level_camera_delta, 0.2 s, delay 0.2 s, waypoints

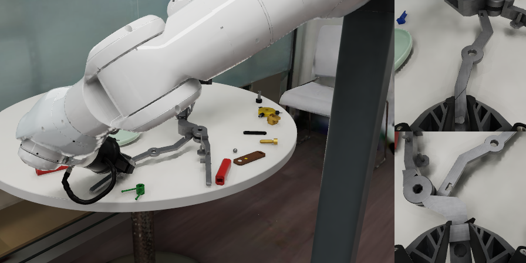R -36 386 1010, -2 96 -27, -99 1 10, 23. L -156 443 850, 40 57 72, 81 14 -56, 12. Camera 465, 0 39 92, 100 0 0

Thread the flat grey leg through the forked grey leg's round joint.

R499500502500500500477 L500503495499500500488
